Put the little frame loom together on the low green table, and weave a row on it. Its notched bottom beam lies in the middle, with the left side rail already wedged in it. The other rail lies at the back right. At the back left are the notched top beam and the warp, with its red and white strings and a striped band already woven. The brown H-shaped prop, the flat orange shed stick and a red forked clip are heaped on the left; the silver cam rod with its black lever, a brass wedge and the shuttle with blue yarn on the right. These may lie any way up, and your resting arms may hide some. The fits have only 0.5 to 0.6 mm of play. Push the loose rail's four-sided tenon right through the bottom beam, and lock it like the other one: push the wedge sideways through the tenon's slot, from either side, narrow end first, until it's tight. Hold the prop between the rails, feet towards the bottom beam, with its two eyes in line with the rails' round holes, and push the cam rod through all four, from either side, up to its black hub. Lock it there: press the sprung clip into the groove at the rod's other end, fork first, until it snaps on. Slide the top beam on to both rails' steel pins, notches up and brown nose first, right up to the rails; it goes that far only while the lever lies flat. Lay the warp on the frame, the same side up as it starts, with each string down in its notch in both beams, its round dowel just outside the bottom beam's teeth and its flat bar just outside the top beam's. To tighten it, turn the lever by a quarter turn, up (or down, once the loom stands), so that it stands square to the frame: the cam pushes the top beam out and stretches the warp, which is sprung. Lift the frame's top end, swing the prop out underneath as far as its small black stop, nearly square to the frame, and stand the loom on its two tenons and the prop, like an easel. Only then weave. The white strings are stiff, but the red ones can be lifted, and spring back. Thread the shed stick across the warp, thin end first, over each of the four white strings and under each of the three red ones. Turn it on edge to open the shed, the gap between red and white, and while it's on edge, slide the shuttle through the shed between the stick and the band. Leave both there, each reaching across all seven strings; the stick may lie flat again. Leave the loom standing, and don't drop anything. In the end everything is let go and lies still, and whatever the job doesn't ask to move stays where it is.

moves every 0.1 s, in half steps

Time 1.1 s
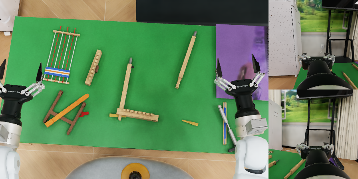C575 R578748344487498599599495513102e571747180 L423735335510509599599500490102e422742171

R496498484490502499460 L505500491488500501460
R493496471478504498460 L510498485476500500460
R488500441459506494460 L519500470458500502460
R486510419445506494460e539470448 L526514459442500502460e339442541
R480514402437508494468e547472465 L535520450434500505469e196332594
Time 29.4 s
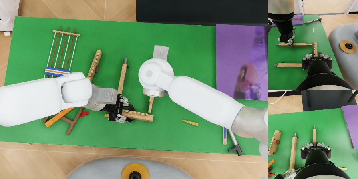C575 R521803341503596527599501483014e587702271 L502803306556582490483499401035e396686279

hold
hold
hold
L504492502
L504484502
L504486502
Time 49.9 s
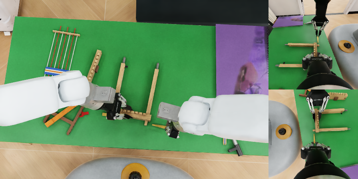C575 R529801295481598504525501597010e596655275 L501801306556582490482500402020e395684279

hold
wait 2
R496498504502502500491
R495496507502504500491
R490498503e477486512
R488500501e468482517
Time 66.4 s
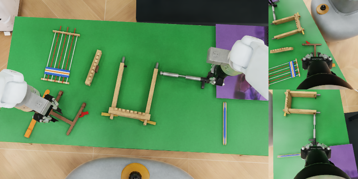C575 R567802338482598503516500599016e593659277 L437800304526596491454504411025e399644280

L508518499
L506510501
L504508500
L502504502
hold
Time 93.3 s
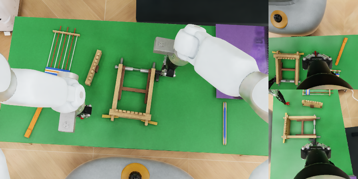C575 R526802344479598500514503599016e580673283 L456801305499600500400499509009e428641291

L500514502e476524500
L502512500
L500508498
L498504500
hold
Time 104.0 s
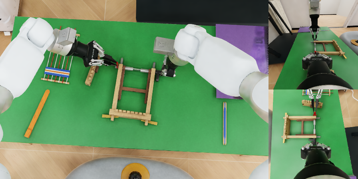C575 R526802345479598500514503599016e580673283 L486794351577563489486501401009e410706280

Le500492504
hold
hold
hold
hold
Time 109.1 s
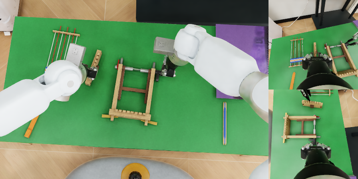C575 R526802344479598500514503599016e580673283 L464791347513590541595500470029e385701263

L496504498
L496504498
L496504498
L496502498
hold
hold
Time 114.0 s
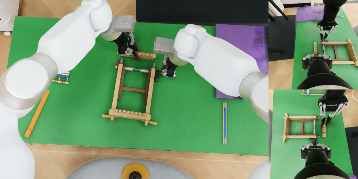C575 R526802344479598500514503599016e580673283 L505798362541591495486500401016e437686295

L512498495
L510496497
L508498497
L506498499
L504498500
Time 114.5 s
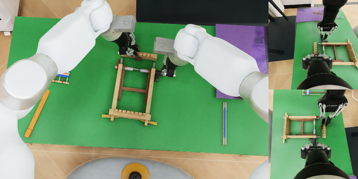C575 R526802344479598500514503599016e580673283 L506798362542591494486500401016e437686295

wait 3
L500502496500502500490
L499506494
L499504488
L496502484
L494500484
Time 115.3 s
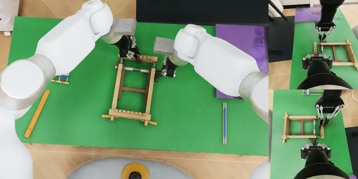C575 R526802344479598500514503599016e580673283 L506798360542591494486500401016e435686295

L495498486
L496500482
L496500478
L498500476e473504495
L498500480e475506495
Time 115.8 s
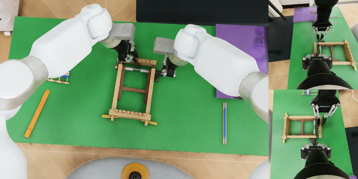C575 R526802344479598500514503599016e580673283 L505798356541591495485501401016e430685294

L500500480
L498500482
L496500482
L497500486
L499498492
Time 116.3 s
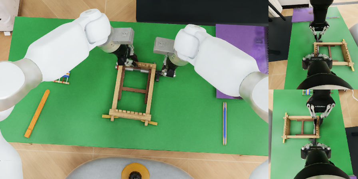C575 R526802344479598500514503599016e580673283 L505798353542591495486501401016e426685294

L499500494
L500500496
L500500496
L500500496
L500500496
L500500496
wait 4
L500500498498500498540
L500500498498500498540
L500502502500500500540
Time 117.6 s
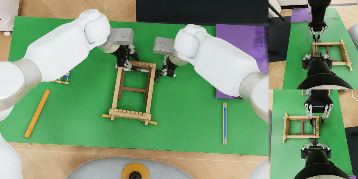C575 R527802345479598501514502599016e580673283 L505798351542590493485499401047e426685293

L499500508502498502540
L499500508502498500540
L498498504502500500533
L498498504502500500517
L498500502500500500506
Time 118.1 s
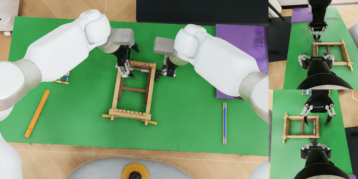C575 R527802345479598501514502599016e580673283 L505798352542590494485500401097e426685293

hold
hold
hold
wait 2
L494484499
L486470499
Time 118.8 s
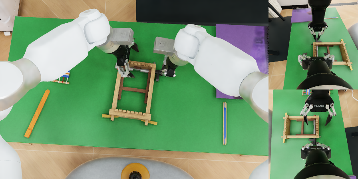C575 R526802345479598500514502599016e580673283 L504797351542590493485500401098e423684293

L458466502500482502500
L436472503500466502500
L411488497500448502500
L399500498498434502500
L391508495496430502500
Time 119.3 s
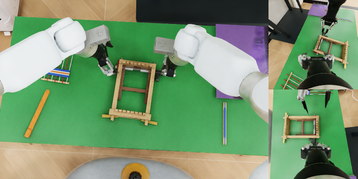C575 R526802345479598500514502599016e580673283 L483793354538592512529501404098e403681285

L391510497496428502500
L391508499496428502500
L391508499496428502500
L390510501496428502500
L386510504496428502500
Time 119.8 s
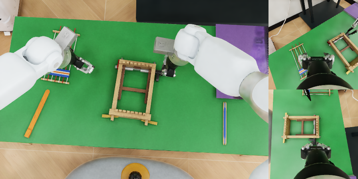C575 R526802345479598500514503599016e580673283 L454795356521593530582500443098e387686271

L388510506496432502500e471500471
L396508505496438500500e480494480
L420506504496456502500
L438504504498470502500
L470502503500484500500
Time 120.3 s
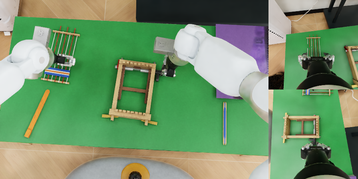C575 R526802345479598500514503599016e580673283 L434797357507594534598500481098e382685267

L484502500e498490500
L496502498e500490504
L496500498
hold
hold
L501518506
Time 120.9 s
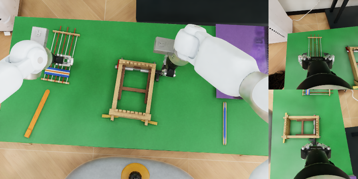C575 R526802345479598500514503599016e580673283 L433797358506594534599500483098e382685267

L501534512
L499540510
L495534507e520496522
L494522505e516486520
L492512505
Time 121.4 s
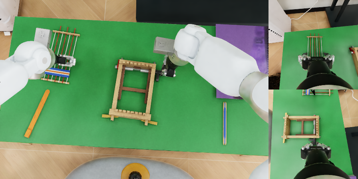C575 R526802345479598500514503599016e580673283 L434804359507594534599499483098e386685271

L494504503
hold
hold
hold
L500500500500500500460
L500500500500500500460
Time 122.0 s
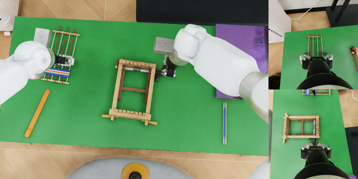C575 R526802345479598500514503599016e580673283 L433804360506594534599500483087e386685271

L500500502500500500460
L500502500500500500460
L500500500500500500460
L500500500500500500460
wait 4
L502482498
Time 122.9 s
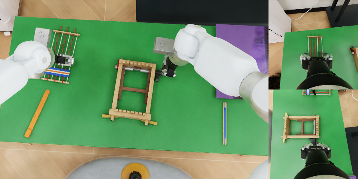C575 R526802345479598500514503599016e580673283 L433804360506594534599500483086e386685271

L506464497
L539450484
L571448470e498474504
L612456452e509482513
L623464445504502500490
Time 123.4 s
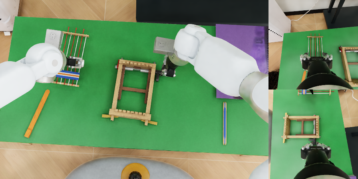C575 R526802345479598500514503599016e580673283 L444795355505594534599501485086e386681272

L634474438
L636476436502502498490
L632480436
L632482436502502496490
L630486438504502496490e555546528
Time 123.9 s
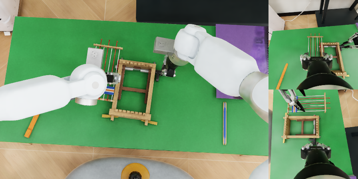C575 R526802345479598500514503599016e580673283 L475790340505593537599501486086e396684279

L630490436e565556527
L618500439502500498490
L601506449
L559520470
L527530487
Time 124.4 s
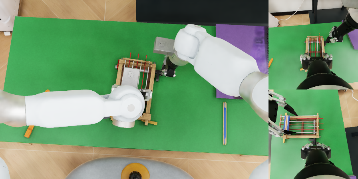C575 R526802345479598500514503599016e580673283 L501791327506592538599500485086e411695286

L502522502
L500510498
hold
hold
L500506504
L501512506
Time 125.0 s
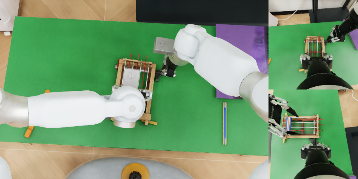C575 R526802345479598500514503599016e580673283 L501793327506592538599500485086e412696286

L500514504
L500512502
L500508504
L500508504
L500508502
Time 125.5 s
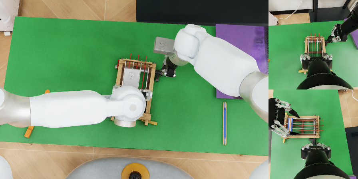C575 R526802345479598500514503599016e580673283 L501795328506592538599500486086e413697286

L500510502
L500512502
L500512502
L500508500
L498506498
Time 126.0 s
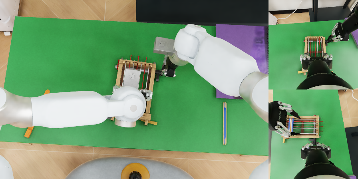C575 R527802345479598500514503599016e580673283 L501797328506592538599500486086e414698285

hold
hold
L500502500500500498514
L500502500500500498511
L498502500500500500509
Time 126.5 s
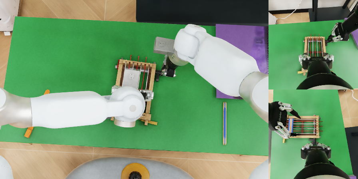C575 R527802345479598500514503599016e580673283 L502798328506592538599499485095e413698285

hold
hold
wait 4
L499482494
L501466486
L513462469498498498500
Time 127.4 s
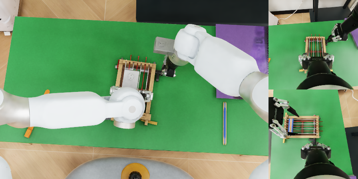C575 R526802345479598500514503599016e580673283 L500795327505592538599500486095e413697285

L524470455496496498500
L542488425490494499500
L560500401486492499500
L565508389486492499500
L561508391486490499500
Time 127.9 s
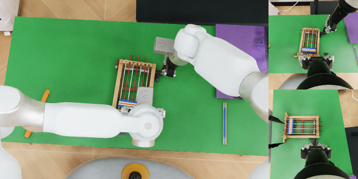C575 R526802345479598500514503599016e580673283 L511793307501595530600500495095e422701287

L545506415488494499500e554500517
L534504438492496499500e544482520
L512500477
L507500489
hold
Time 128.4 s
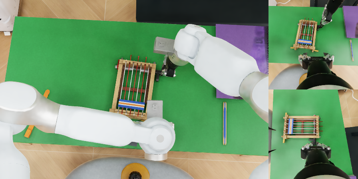C575 R526802345479598500514503599016e580673283 L516794296501597526600500498095e429700289

hold
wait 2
L500498498500502500460
L500500498500502500460
L500500498500500500467
L500500500500500500486
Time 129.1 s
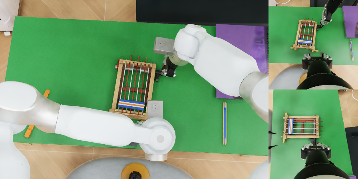C575 R526802345479598500514503599016e580673283 L516794296501597526600500498056e429700289

hold
hold
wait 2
L500516504
L501534510
L497540510
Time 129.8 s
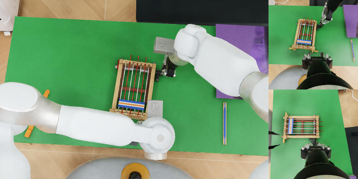C575 R526802345479598500514503599016e580673283 L516797297501597526600499497053e430701289

L497534506e513490507
L498522504e515480510
L497510508
L499504506
hold
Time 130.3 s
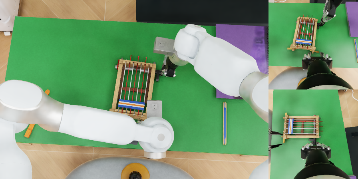C575 R526802345479598500514503599016e580673283 L516801298501597525600500497053e431700290

hold
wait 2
L500500500500500500460
L500500500500500500460
L500500500500500500460
L500500500500500500460
